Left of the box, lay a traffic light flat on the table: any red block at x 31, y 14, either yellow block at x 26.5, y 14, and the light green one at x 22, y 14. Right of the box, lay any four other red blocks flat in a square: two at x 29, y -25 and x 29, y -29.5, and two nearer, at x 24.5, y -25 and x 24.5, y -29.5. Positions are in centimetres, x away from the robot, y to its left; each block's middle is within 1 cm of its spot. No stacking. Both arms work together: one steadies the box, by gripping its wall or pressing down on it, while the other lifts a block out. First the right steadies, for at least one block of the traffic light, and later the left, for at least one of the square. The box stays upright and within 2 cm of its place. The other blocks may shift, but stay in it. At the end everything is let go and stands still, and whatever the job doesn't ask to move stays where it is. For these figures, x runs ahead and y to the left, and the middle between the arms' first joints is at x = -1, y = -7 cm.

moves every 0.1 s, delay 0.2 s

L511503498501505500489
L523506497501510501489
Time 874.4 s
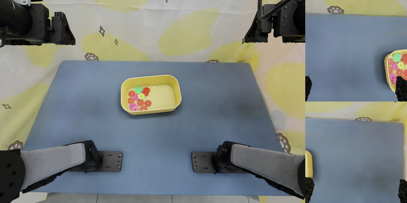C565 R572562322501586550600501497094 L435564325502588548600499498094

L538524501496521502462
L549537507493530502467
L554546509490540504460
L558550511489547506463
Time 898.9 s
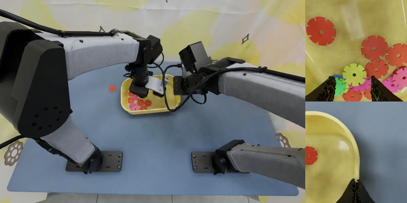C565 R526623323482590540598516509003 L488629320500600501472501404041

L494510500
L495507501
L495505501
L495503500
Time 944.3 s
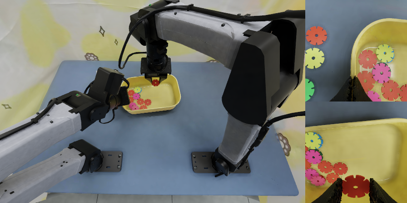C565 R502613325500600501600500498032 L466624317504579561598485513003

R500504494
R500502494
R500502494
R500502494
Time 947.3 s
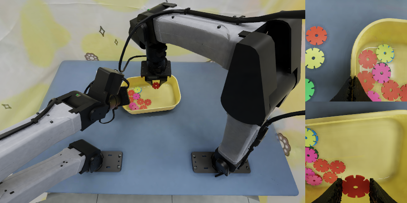C565 R505616322503600497600497498032 L466624317504579561598485512003

R570490516507502504500
R572496516506501503500
R573499516506499503500
R574499516507498502500
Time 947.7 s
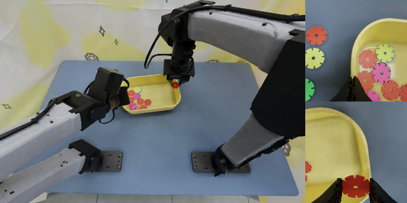C565 R528615323502600497599498489032 L466624317504579561598485512003

R571507516506497502500
R567516515504496501500
R545529514504495503500
R525539514505494505500
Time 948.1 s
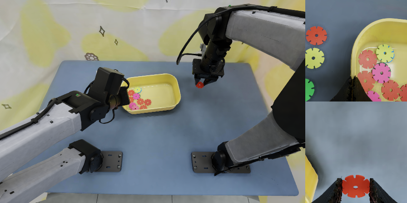C565 R553618324501600496598498482032 L466624317504579561598485512003

R508543514505494505500
R501542516505494504500
R500532519506496502500
R501524519507498499500
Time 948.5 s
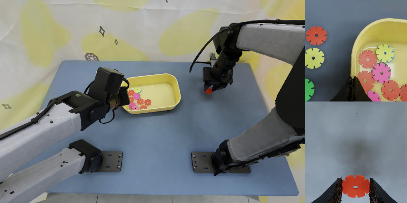C565 R560630323500600494599499484032 L466624317504579561598485512003

R501514517507499499500
R502508514506499500500
R501505512504499500500
R501504511503499500500
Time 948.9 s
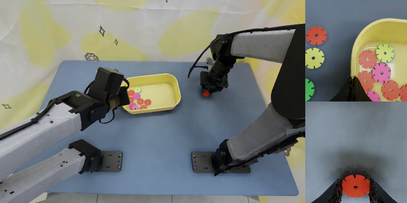C565 R560635325500600497599500485032 L466624317504579561598485512003

R501504509503499500500
R501504509
R501504509
R501504509
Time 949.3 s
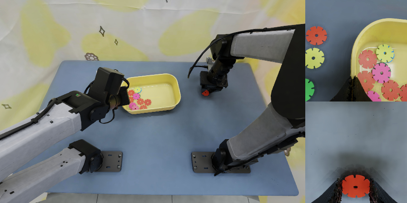C565 R560635325500600498599500485032 L466624317504579561598485512003

R501504508
R501503507
R501503506
R501503505
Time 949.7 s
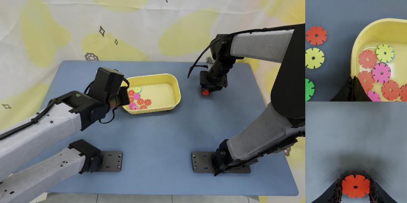C565 R560636326500600499599500485032 L466624317504579561598485512003

R501503505
R501502505
R501502505
R501503505
R501503505
R501502505
R501503505
R501503505
R504504512503498500500 L500500500500500500529
R507505519505496500500 L500500500500500500529
R507505518505497500500 L501497502501499499517
R506502517505497500500 L504493506503499498500
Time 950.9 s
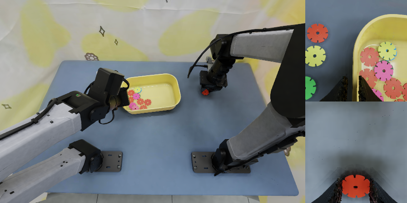C565 R560636327500600499599500485032 L465625315503581558599488512031

R505502515504497500514 L503488507505498498500
R505502515504498500509 L502482507506497497500
R505502514504498500500 L502473500506497497500
R505502513504499500500 L501464494506497497500
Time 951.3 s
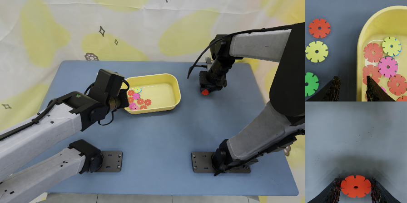C565 R560636327500600500599500487043 L465626315502582557599489512032

R502491508503500500500 L498450485505499497500
R499479503503501500500 L492439480502500498500
R499469503503501500500 L476446486494502503500
R500458504504501500500 L462460493485505508500
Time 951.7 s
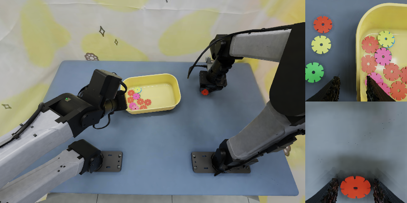C565 R560636327500600500599500487041 L464616309505581559599487509032

R498439505504506500500 L458475499482508510500
R495427502504510500500 L467484499483513510500
R472433493503517501500 L482486499489516506500
R451445483500522501500 L490484502494514504500
